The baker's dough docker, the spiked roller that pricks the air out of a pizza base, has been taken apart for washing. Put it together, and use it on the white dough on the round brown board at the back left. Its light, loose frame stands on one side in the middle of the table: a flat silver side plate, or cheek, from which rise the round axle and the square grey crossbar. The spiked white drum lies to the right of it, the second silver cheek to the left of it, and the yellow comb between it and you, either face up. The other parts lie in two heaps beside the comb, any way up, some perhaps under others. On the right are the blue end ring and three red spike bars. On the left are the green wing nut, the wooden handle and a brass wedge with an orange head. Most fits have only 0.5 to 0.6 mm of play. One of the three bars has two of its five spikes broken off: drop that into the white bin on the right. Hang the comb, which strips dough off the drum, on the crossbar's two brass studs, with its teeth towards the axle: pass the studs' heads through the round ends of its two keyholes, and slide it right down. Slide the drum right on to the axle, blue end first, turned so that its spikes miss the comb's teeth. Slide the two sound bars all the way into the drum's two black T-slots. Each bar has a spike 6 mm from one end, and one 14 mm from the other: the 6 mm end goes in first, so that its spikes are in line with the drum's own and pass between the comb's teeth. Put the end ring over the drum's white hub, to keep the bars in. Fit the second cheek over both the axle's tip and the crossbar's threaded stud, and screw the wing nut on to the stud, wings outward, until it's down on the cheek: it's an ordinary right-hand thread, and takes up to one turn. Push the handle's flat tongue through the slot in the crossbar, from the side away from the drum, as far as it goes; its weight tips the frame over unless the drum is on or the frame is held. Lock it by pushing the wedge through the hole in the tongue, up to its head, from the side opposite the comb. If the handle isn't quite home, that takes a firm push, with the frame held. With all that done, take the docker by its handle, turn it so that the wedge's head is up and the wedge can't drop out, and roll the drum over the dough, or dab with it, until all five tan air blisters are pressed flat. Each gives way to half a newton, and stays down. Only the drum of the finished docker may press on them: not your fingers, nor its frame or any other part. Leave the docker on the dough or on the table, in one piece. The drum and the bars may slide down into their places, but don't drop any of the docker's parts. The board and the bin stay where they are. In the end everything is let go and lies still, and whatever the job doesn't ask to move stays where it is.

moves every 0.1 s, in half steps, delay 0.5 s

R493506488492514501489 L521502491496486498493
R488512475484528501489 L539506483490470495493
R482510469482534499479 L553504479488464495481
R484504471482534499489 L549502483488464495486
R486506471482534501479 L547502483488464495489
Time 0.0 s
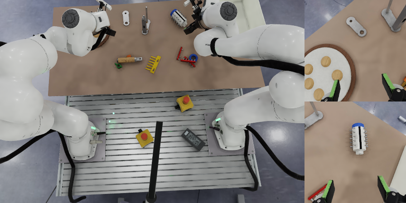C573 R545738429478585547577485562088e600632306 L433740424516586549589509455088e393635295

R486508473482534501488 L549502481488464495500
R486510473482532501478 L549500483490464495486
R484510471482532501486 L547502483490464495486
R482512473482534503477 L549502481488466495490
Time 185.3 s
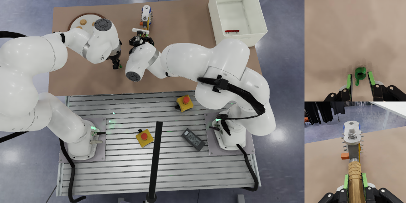C573 R481756426511541591599500489028e548651318 L445767384500600500491500600038e390635303

L502508500
L502504500
L500500500500500498462
L500500498500500498462
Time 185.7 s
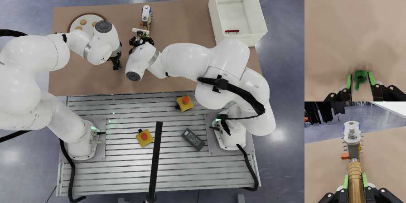C573 R481756426511541591599500489028e548651318 L445769384500600500491500600038e391635305

L500500498500500500466
L500500498500500500475
L500500498500500500475
L500500498500500500475
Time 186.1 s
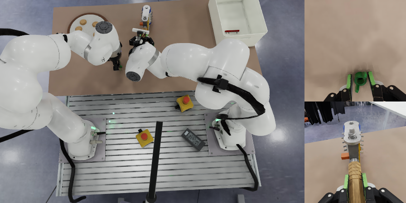C573 R481756426511541591599500489028e548651318 L445771384500600500491500600029e392635306

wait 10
L500452502
L502404504
L502370506500502500490
L500382506498504502490
L507396512498506502490
L511390517
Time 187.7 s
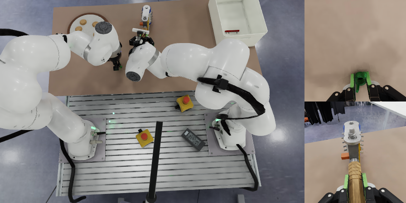C573 R481756426511541591599500489028e548651318 L446769384501600500491500600025e389635302

L511386519500504500490
L511388521
L516392529500504500490
L520392533
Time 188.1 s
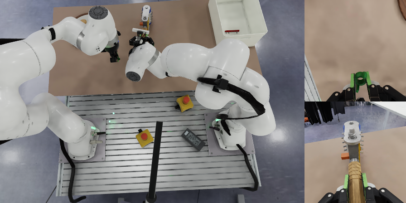C573 R481756426511541591599500489028e548651318 L447744385500600500493500600025e382636293

L525396542498504500490
L529400544
L535406554500504502490
L538410561500504502490
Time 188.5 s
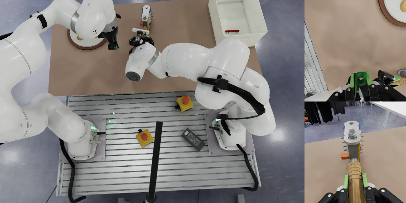C573 R481756426511541591599500489028e548651318 L449720389501600501495499600025e382636292

L547426573500504500490
L551438581498504500490
L549468577
L544488569498504502490
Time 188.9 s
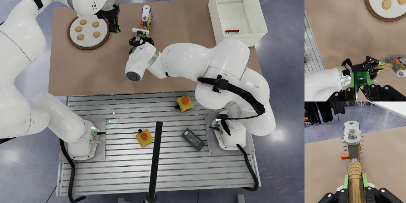C573 R481756426511541591599500489028e548651318 L455700398501600501498499600025e388635299

L538500563
L522498537
L520512535
L523526542500502498490
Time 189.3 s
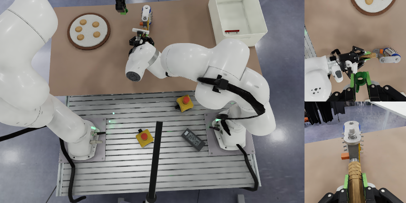C573 R481756426511541591599500489028e548651318 L465688413500600502500498600025e399636312

L536540558
L523526540
L516528527500504500490
L514540527
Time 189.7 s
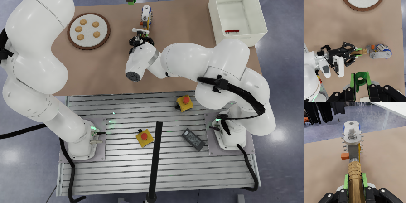C573 R481756426511541591599500489028e548651318 L471688421500600501501499600025e408639323

L521564539
L516544529
L509536519502502498490
L507544516502504498490
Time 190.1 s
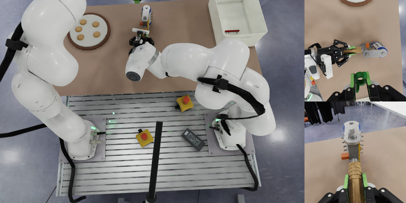C573 R481756426511541591599500489028e548651318 L477696430500600501503499600025e414643330

L512574525
L511552521
L505542512500502500490
L501544508
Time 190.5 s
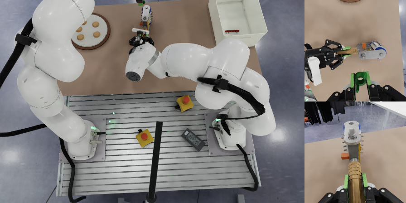C573 R481756426511541591599500489028e548651318 L480705434500600502504498600025e416645333

L503560512500504500490
L505552514
L501526508
L500518504
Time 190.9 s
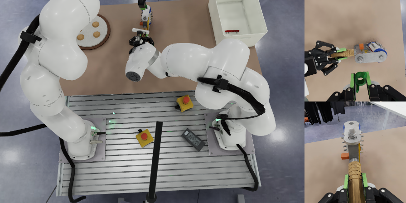C573 R481756426511541591599500489028e548651318 L482716437500600502505498600025e418647335

L500520504
L500524504
L502520504
L500516504
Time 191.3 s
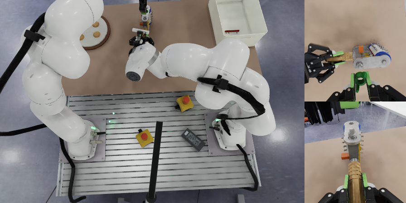C573 R481756426511541591599500489028e548651318 L483727439500600502506498600025e419648337

L500514504
L500516506
L502516506
L500510504
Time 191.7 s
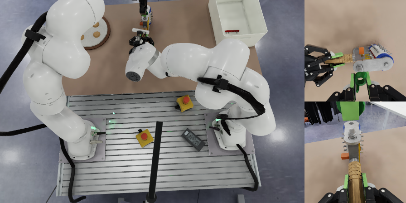C573 R481756426511541591599500489028e548651318 L483730439500600502507498600025e419648337

L500504504
hold
hold
hold
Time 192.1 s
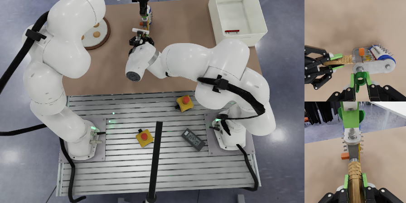C573 R481756426511541591599500489028e548651318 L483733439500600502507498600025e419648338

hold
hold
hold
hold
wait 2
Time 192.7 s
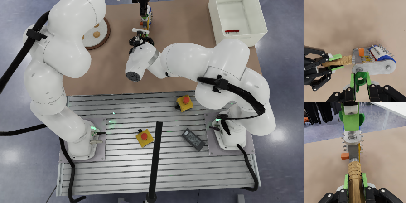C573 R481756426511541591599500489028e548651318 L483734439500600502507498600025e419649338

L500502500
L500504500500502498490
L500506500
L498508498
L498508498498500498490
L500506498
L498504500
hold
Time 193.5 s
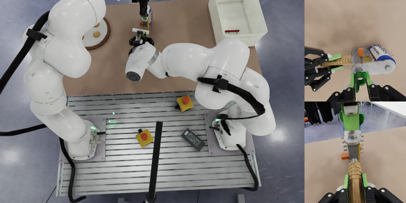C573 R481756426511541591599500489028e548651318 L483734440501600502508498600025e419649338

L500504498
L498504500
L500506500
hold
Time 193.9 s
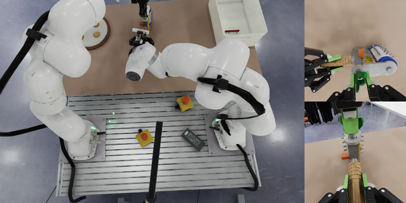C573 R481756426511541591599500489028e548651318 L483735439502600501508499600025e419649338

hold
L500502498
L498504498
L498504498
L498504498
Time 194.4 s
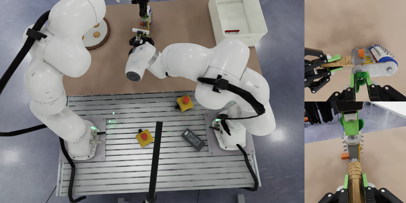C573 R481756426511541591599500489028e548651318 L483736439502600501508499600025e419649338

L496504500
L498508500
L498512500
L498514498
L498518498
L498518498
L498518498
L498518498
L498518498
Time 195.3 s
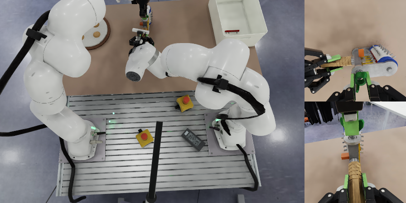C573 R481756426511541591599500489028e548651318 L483736439502600501508499600025e419649338

L498518498
L498518498
L498518498
L498518498
L498518498
L498518498
L498518498
L498518498
L498518498
L498512498
L498504498
L498498498
L498492498
L500490500
L500490502
L500496500
hold
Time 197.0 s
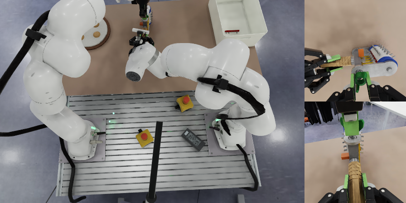C573 R481755426511541591599500489028e548651318 L483736439502600501508499600025e419648338

hold
L500496502
L500496502
hold
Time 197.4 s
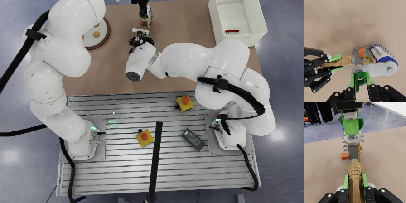C573 R481755426511541591599500489028e548651318 L483735439502600501508499600025e419649338

hold
hold
hold
hold
L500502500
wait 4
L500502500
L500504500
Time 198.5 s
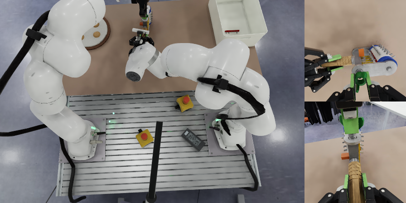C573 R481755426511541591599500489028e548651318 L483735439502600501508499600025e419649338

L500504500
L500506500
L500504502
L500504500
L502502498
L500502498
L498504498
L496504500
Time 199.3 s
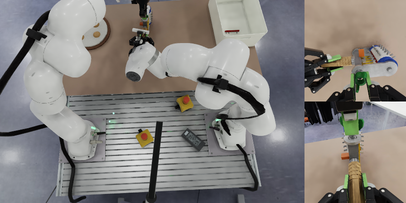C573 R481755426511541591599500489028e548651318 L483736439502600501508499600025e419649338

L498502502
L500504500
L500506500
L500510500
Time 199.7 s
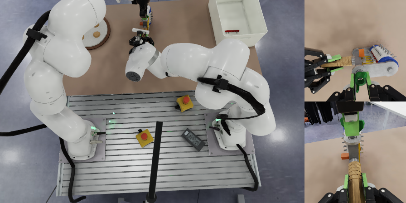C573 R481755426511541591599500489028e548651318 L483736439502600501507499600025e419649338

L500510500
L500506500
hold
hold
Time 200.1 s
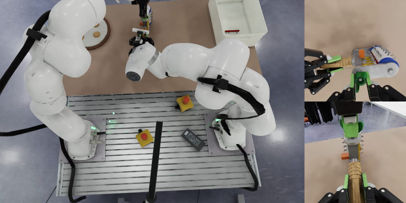C573 R481755427511541591599500489028e548651318 L483737439502600501507499600025e419649338

hold
L500504500502544500490
L500504500502586500490
L500504500500596500490
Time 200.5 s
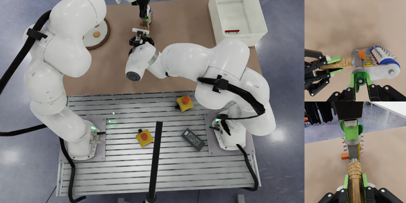C573 R481755427511541591599500489028e548651318 L483738439502600501514499599025e419649339

L500504500498596500490
L500504500498598500490
L500504500496598500490
L500504500498598502490
L500504500498596502490
L500504500498596500490
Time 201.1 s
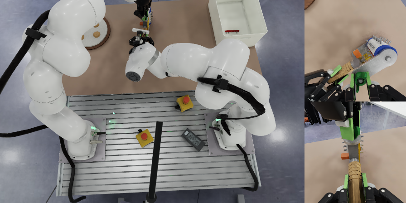C573 R481755427511541591599500489028e548651318 L483738439502600501576498565025e418649340

L500504500498598500490
L500504498498598500490
L500504498498596502490
L500504498498596500490
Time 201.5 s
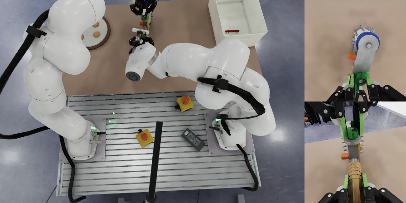C573 R481756427511541591599500489028e548651318 L483738440501600499600499507025e418650341

L500504498498598500490
L498504498498598500490
L498504498498596502490
L498504498498596502490
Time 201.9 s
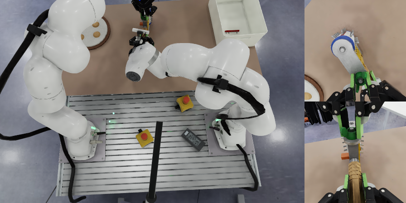C573 R481756426511541591599500489028e548651318 L483739440500600498578499437025e417651343

L498504498498598500490
L496504500498598500490
L496504500498596500490
L496504500500596500490
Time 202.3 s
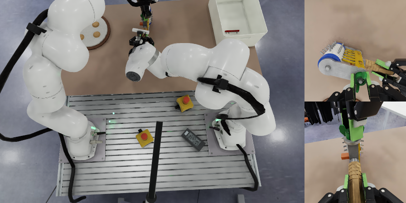C573 R481756426511541591599500489028e548651318 L484739440498600498515499401025e417651344

L496504500500598500490
L496504500500598500490
L496504500498596500490
L496504500498596500490
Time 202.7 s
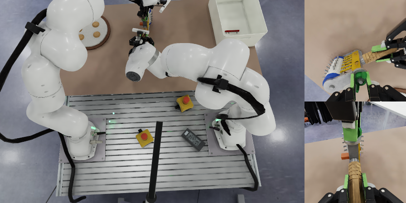C573 R481756426511541591599500489028e548651318 L484739439497600499445498417025e415651344

L496504502500596500490
L496504500500556500490
L496502500500514500490
hold
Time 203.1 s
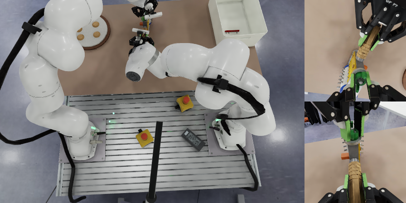C573 R481756426511541591599500489028e548651318 L484739439497600501403497476025e414650344

hold
hold
hold
hold
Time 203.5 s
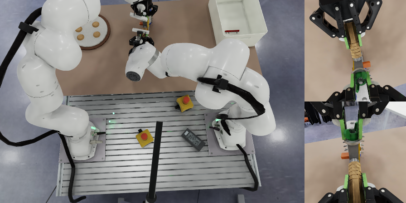C573 R481755427510541591599500489028e548651318 L484739439498600502402498518025e412650344

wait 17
L498502500498498500515
L498502500498498500515
L498502500500500500515
L504496502500500498508
L504496500
L502496500
hold
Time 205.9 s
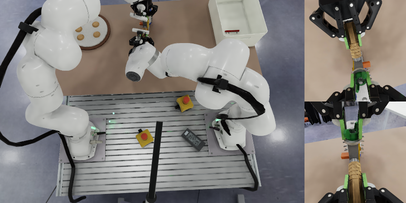C573 R481756426511541591599500488028e548651318 L483740439498600502402497518036e412650344

hold
hold
hold
hold
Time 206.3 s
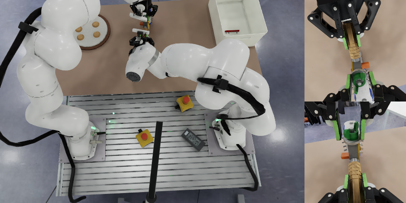C573 R481756426511541591599500488028e548651318 L483740439498600502402498518040e412650344

L494470498500498500500
L488442497498494498500
L486440495498494498500
L465462490496482494500
L449480487493472490500
L452484491495480492500
L457482487497482492500
